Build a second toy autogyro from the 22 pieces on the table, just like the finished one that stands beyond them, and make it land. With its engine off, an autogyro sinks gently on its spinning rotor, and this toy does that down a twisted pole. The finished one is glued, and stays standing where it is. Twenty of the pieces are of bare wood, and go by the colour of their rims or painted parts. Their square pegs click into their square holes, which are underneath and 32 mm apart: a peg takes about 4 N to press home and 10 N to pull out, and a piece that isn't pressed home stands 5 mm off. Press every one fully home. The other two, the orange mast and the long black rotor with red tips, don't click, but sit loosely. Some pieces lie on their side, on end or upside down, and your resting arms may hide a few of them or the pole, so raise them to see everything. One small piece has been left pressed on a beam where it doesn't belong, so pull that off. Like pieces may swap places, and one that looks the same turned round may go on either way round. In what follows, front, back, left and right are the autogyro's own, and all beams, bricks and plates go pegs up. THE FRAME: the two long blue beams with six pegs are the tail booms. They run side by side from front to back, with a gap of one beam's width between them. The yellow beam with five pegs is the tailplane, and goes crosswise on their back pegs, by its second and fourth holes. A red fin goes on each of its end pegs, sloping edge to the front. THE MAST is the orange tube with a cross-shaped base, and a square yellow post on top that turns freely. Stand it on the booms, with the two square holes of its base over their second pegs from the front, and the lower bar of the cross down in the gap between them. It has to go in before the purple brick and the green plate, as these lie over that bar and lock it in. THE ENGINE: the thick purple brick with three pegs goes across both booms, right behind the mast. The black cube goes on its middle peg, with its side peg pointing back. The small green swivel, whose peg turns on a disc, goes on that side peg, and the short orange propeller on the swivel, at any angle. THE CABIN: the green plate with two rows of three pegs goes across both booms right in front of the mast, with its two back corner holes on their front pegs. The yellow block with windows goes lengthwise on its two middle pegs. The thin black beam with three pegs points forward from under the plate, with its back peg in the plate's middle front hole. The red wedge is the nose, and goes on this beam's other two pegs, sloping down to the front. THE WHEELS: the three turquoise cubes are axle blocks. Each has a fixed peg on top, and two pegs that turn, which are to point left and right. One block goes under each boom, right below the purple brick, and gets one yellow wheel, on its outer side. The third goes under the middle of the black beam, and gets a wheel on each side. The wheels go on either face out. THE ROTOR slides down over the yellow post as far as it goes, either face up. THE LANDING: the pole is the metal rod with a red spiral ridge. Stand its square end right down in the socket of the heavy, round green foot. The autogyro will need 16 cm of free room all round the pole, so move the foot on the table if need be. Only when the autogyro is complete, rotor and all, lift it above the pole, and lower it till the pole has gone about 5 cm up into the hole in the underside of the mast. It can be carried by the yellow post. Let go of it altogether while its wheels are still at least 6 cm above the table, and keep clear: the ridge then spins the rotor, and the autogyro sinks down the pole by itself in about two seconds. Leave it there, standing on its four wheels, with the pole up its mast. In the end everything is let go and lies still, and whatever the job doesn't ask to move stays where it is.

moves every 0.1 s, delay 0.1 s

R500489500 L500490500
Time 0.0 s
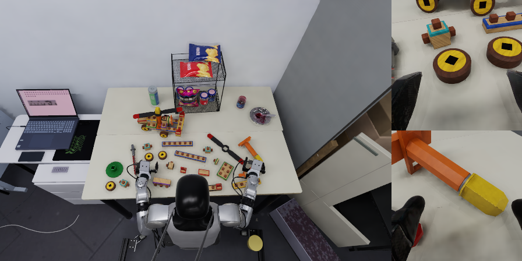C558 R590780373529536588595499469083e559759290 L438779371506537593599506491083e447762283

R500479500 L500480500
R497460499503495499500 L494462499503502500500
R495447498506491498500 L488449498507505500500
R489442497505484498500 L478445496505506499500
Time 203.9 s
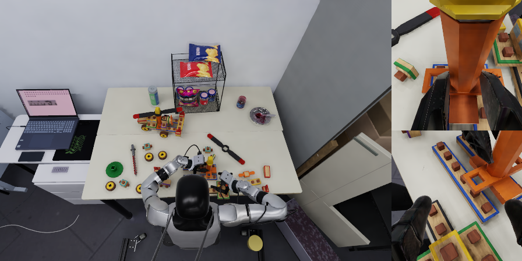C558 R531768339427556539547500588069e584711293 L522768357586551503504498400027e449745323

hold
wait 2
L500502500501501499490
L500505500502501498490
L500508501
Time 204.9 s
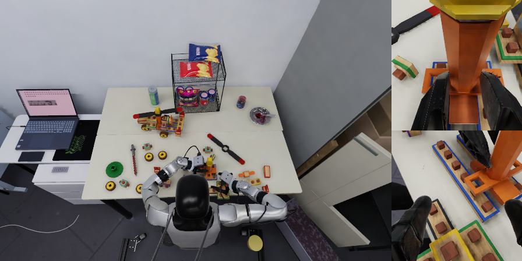C558 R531768339427557539547500588069e584711293 L522771357587549503504500400027e450746322

L500507500
L500505500
L500504500
L500503499
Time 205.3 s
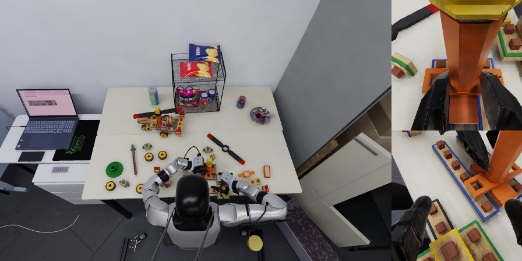C558 R531768339427557539547500588069e584711293 L523773358587549503504501400027e450747322

L500503499
L500502499
hold
hold
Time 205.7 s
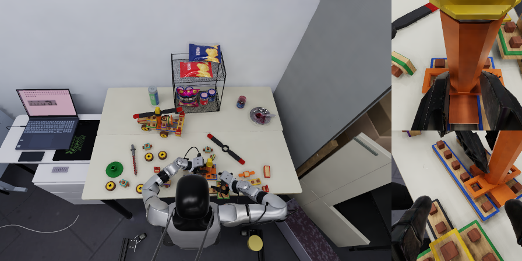C558 R531768339427557539547500588069e584711293 L523774357587549503503500400027e450747322

hold
L500501500
L500501500
L500502500
L500502500
L500503500
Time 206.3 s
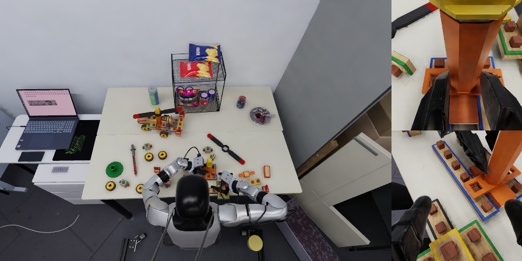C558 R531768339427557539547500588069e584711293 L523774357587549503503500400027e451748322

L499502501
L500502501
L501501501
L502501499
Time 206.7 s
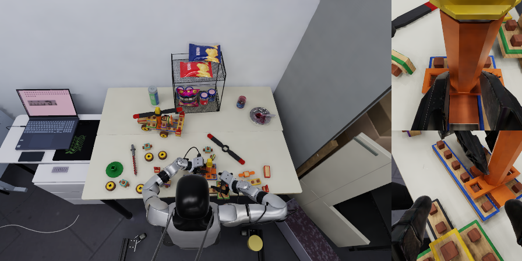C558 R531768339427557539547500588069e584711293 L523775358587549503503501400027e451748322

L501501498
L500501497
L500501497
L498502497
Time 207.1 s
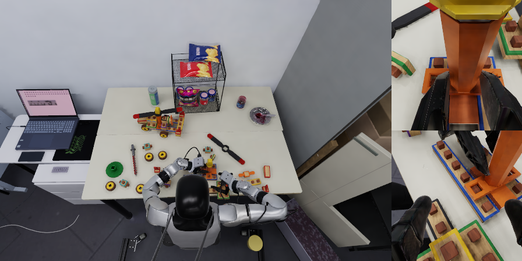C558 R531768339427557539547500588069e584711293 L523775357587549503503501400027e451748322

L497502499
L497501500
L498501500
L498501501
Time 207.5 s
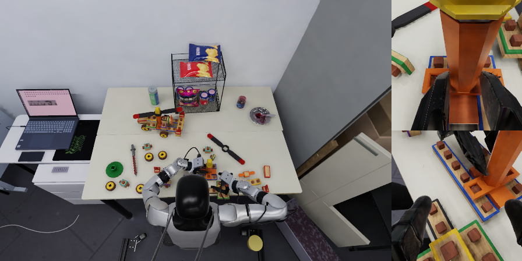C558 R531768339427557539547500588069e584711293 L523775357587549503503501400027e451748321

L499502502
L500503502
L501503500
hold
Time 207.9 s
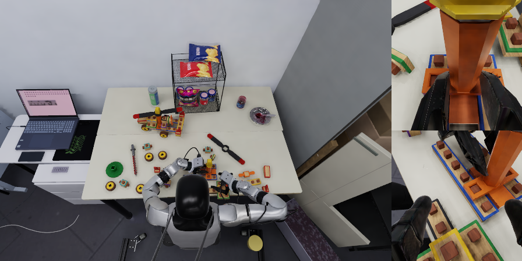C558 R531768339427557539547500588069e584711293 L522776357587549503503500400027e451748321

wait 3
L501502500
L501504500
L500505501
L500504501
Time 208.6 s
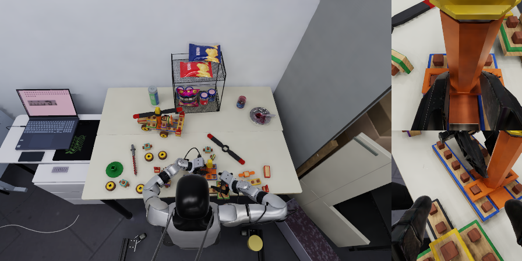C558 R531768339427557539547500588069e584711293 L523777357587549503503501400027e451748321

L499502501500500501516
L499502500500500501516
L499502500499500501513
hold
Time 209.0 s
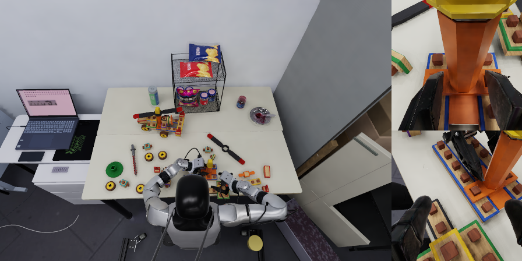C558 R531768339427557539547500588069e584711293 L523777357587549503503501400041e452749321

hold
hold
hold
L490494500
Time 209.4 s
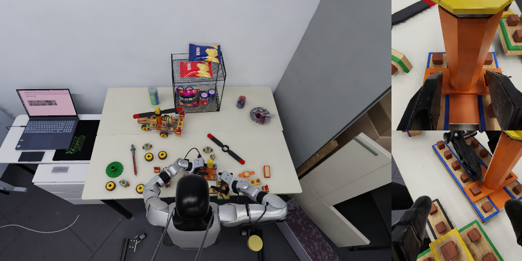C558 R531768339427557539547500588069e584711293 L523777357587549503503500400042e451748321

L481487500
L473480497503503501500
L469479493504506502500
L477485493503506502500
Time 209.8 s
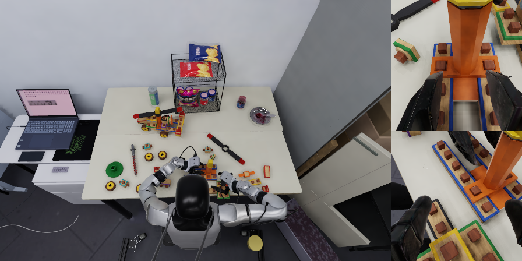C558 R531768339427557539547500588069e584711293 L515774358585552503501503400042e446746321

L480489491506509503485
L479492490509513506485
L474494490513516509491
L475496489513517510500
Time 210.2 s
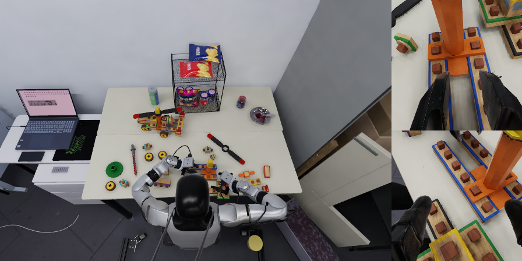C558 R531768339427557539547500588069e584711293 L506771355582558497489510401028e439741319

L476498489513517511500
L477498490513517511500
L477499490513517511500
L477500490513517511500
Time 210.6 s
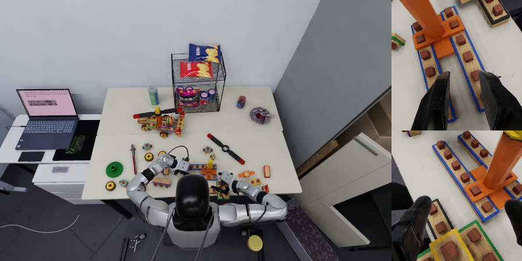C558 R531768339427557539547500588069e584711293 L498770351572569491467521408027e435736318

L478501490513516511500
L479501490513516510500
L479501491513517510500
L479501491513517511500
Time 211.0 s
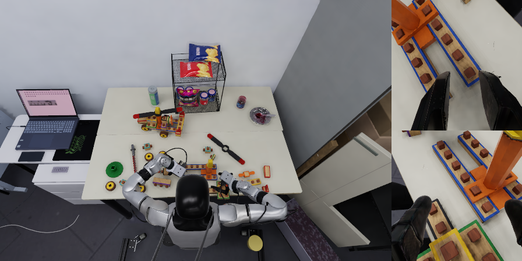C558 R531768339427557539547500588069e584711293 L490771348559580489447529420027e432733317

L479501491514517511500
L479502491513516511500
L479502491513516511500
L479503491513516511500
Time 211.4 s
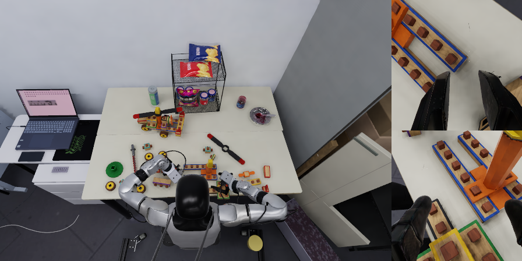C558 R531768339427557539547500588069e584711293 L483771344546588492428532438027e429729315

L479503491513516511500
L479504490512516511500
L479504490512516512500
L480504490512516512500
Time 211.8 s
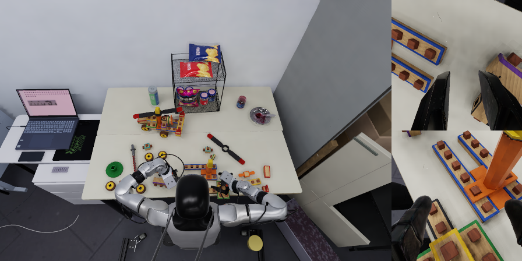C558 R531768339427557539547500588069e584711293 L476772342532595498414529458027e426726312

L480504490512516511500
L480504490512516511500
L480504490512516511500
L480504491512516511500
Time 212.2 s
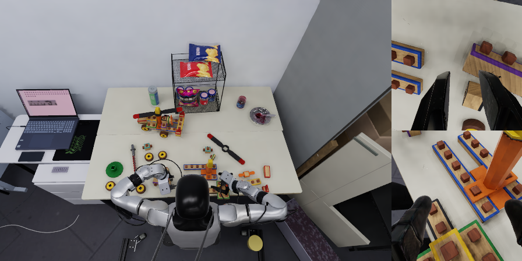C558 R531768339427557539547500588069e584711293 L469773338520598508404521480027e424723308

L480504491511515511500
L482503492510513509500
L485503493508511508500
L491502496504506505500
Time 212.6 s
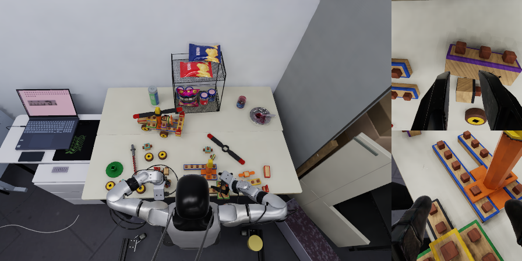C558 R531768339427557539547500588069e584711293 L463773335510598518401510500027e422719303

L493502497503505504500
L491502496503504504500
L489502495504505505500
L489502495504505505500
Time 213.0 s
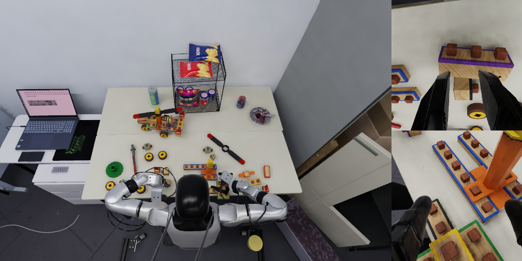C558 R531768339427557539547500588069e584711293 L461774335507597523400505508027e421717301

L489503495503505505500
L491503495502504504500
L494502496501502502500
L496502497
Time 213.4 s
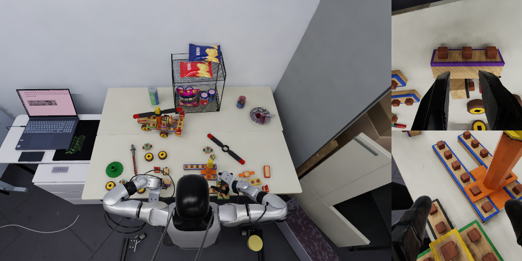C558 R531768339427557539547500588069e584711293 L459774334505596528401501515027e420715299

L496502497
L496503498
L496503497
L497502499
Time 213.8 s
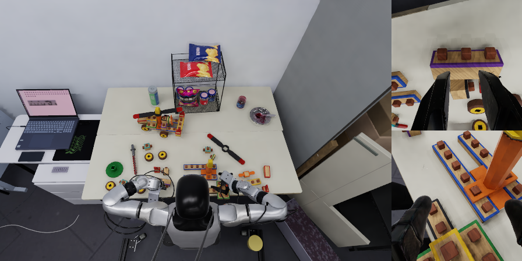C558 R531768339427557539547500588069e584711293 L458774333505596528401500516027e420715298

L498501500
hold
hold
L498506501
L498512502499499500500
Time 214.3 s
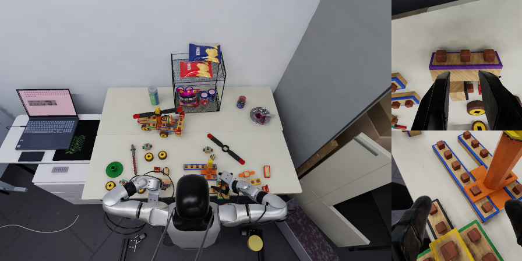C558 R531768339427557539547500588069e584711293 L458774333504596527401500515027e420715298

L498518504
L499522505
L499521504
L499518504
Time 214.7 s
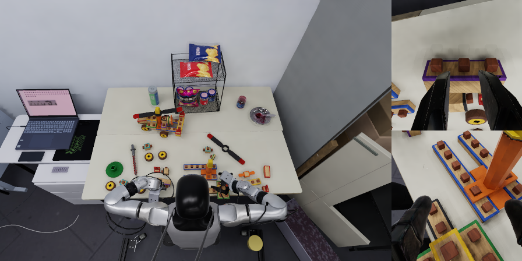C558 R531768339427557539547500588069e584711293 L457780334504596526401501514027e421719299

L499512502
L500509502
L501505500
L501503500
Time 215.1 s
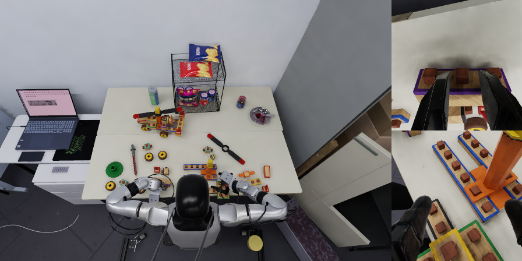C558 R531768339427557539547500588069e584711293 L457785335504596527401500514027e421722300

hold
hold
L502501499500500500472
L502501499500500500472
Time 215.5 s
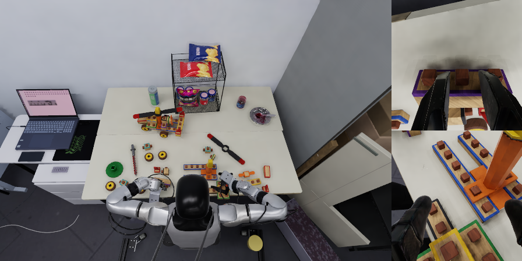C558 R531768339427557539547500588069e584711293 L457785335504596527401500513021e421723300

L501500499500500500485
L501500499500500500488
L501500499500500500488
L501500499500500500488
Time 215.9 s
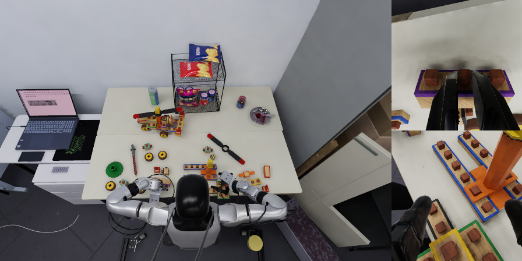C558 R531768339427557539547500588069e584711293 L457785335503596527401500513013e421723300

L501490499
L501480499
L503477499495496495490
L505481500491491491490
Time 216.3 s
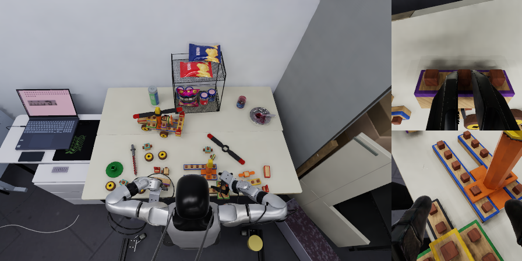C558 R531768339427557539547500588069e584711293 L457782335503596527401500513013e421721300

L504486500487487488490
L503487501486485487490
L503488501486485487490
L504488501486485487490
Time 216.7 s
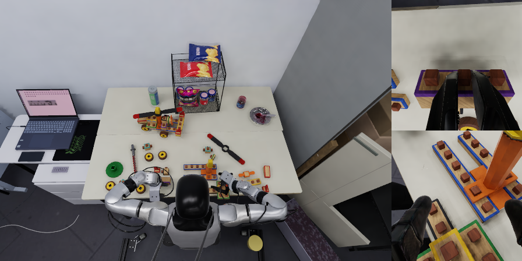C558 R531768339427557539547500588069e584711293 L459777334513598514401513498013e421718301

L504489501486485487490
L506490501486486487490
L506490501487486486490
L506490501487485486490
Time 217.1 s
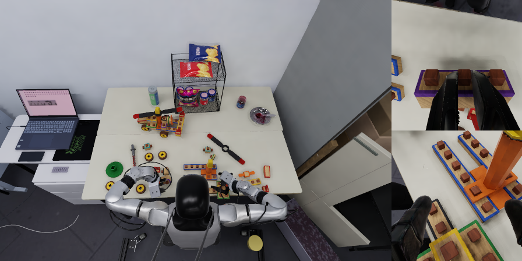C558 R531768339427557539547500588069e584711293 L460775334526597500406525478013e421718302

L505490502487485486490
L506490503487485486490
L506490504487486486490
L506490504487486486490
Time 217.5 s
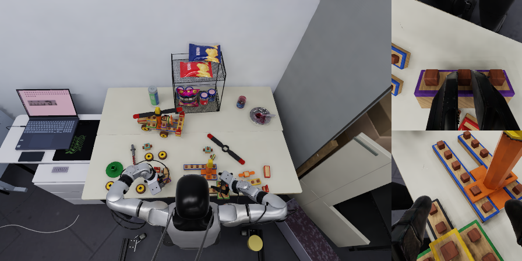C558 R531768339427557539547500588069e584711293 L461773334540591490416533457013e422720303

L506491504488485486490
L506491504488485486490
L505492504488485486490
L505492505487485486490
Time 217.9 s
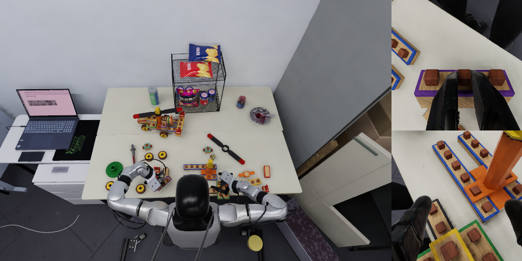C558 R531768339427557539547500588069e584711293 L463772334555582483429535439013e422722303

L504493505487485486490
L505493505488485486490
L504494505488484486490
L504494505488484487490
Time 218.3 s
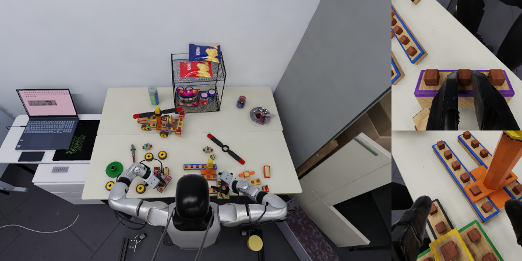C558 R531768339427557539547500588069e584711293 L464771333570569481446533422013e422725304

L504494506488484487490
L504495507488485487490
L504496507488485486490
L503497507488484487490
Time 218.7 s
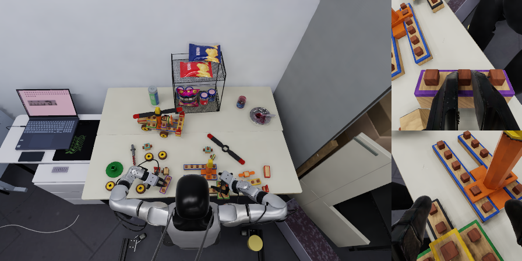C558 R531768339427557539547500588069e584711293 L466771333582555483465525410013e422727302

L502497507488484487490
L502498507488484487490
L502500507488484487490
L501501507488484488490
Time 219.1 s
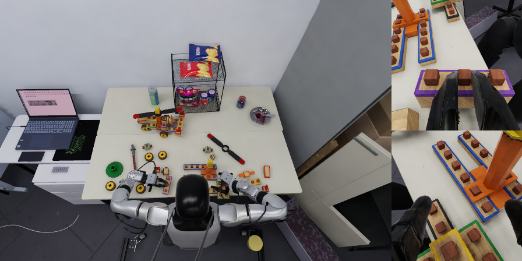C558 R531768339427557539547500588069e584711293 L468772334591540491484513402013e423731301

L500505507492488491490
L499507507495492495490
L497507506498495497490
L497506505499496498490
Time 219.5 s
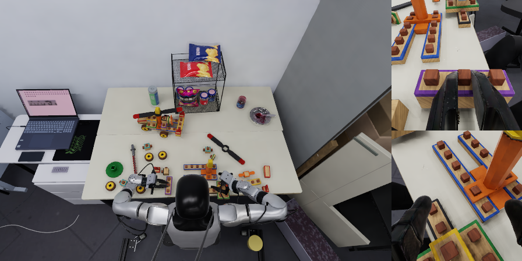C558 R531768339427557539547500588069e584711293 L469775335595530498497503400013e424735300

L497506504499496498490
L497505504500497499490
L497505504500497499490
L497503504500497499490
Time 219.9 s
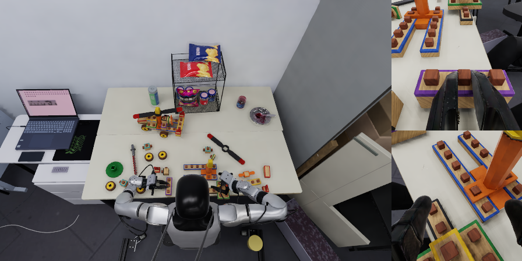C558 R531768339427557539547500588069e584711293 L469778335596528500500500400013e425738300

L497501504
L498499503
L498499503
L498499503
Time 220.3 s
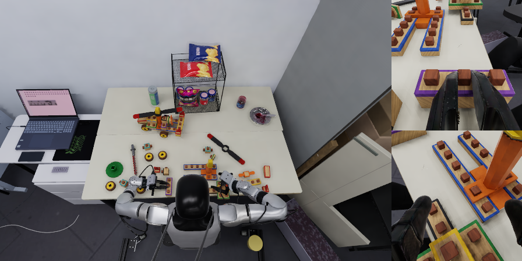C558 R531768339427557539547500588069e584711293 L469778335596527501501499400013e426739300

L497500503
L498499503
L498499502
L499499502
L499499502
hold
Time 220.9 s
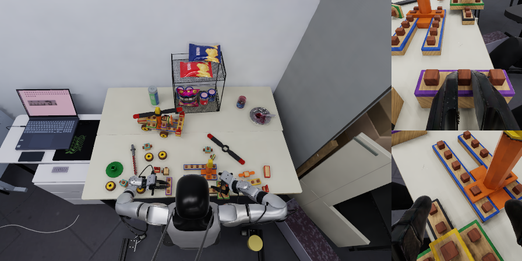C558 R531768339427557539547500588069e584711293 L469778335596527501502499400013e426739300

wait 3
L500500500501501500515
L500500500501501500515
L500500500501500500512
hold
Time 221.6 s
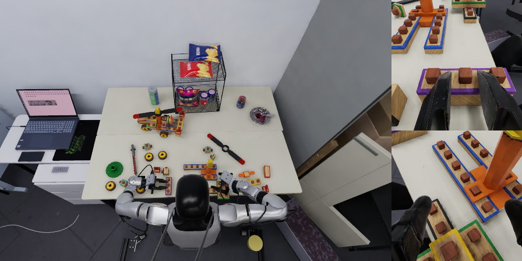C558 R531768339427557539547500588069e584711293 L468778336596528503502500400025e426739300

L502499499
L502500499
hold
L492494499
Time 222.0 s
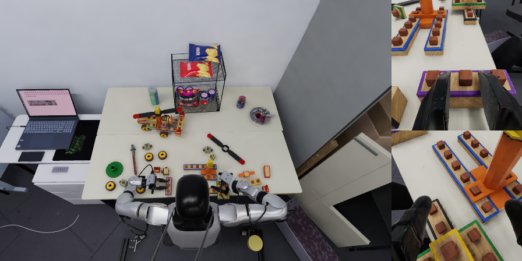C558 R531768339427557539547500588069e584711293 L468778336596527502502501400026e426739300

L485488498
L479473505499500505500
L477462511499500510500
L484464517499500516530
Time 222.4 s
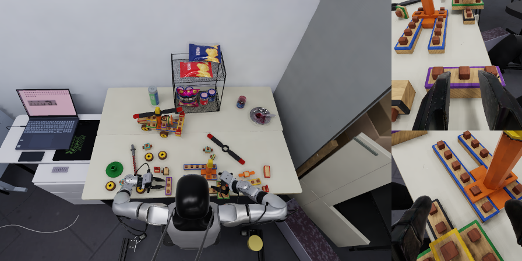C558 R531768339427557539547500588069e584711293 L462772337595532502502501400026e424734299

L494473519499500518530
L499488520498500520518
L499496520498499521500
L499504521498499522500
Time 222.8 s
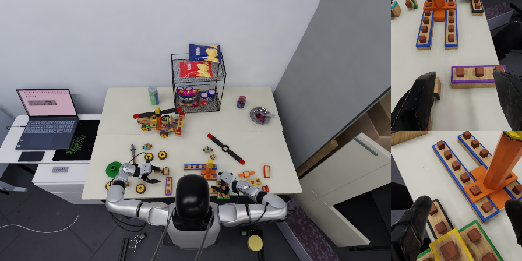C558 R531768339427557539547500588069e584711293 L459763344585552501501501400056e421721301

L498507521499499524500
L499514522499499524500
L500518520499499522500
L499515514499498516500
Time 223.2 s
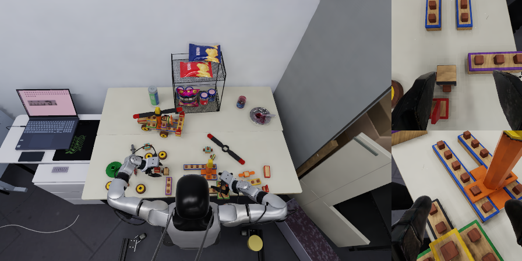C558 R531768339427557539547500588069e584711293 L460765351568573500500500400056e422719306

L497513511500498512500
L498511510501499509500
L500510510501500507500
L498508509501499506500
